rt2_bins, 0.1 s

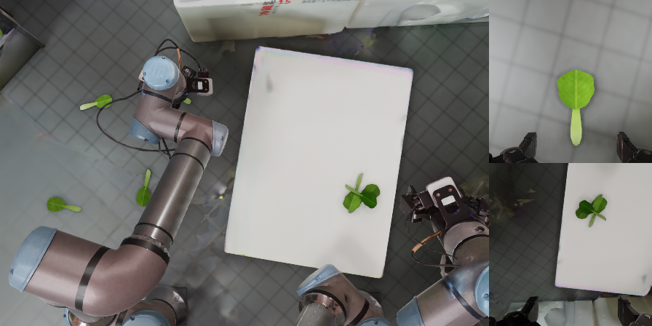R 371 -344 422, 46 -1 -89, 2 100 0, 87. L 621 225 44, 0 0 -100, 90 -44 0, 88. Camera 381 -3 1340, 4 4 -100, 2 -100 -4

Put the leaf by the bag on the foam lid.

0 128 128 128 128 128 128 1 128 128 125 128 128 129 0
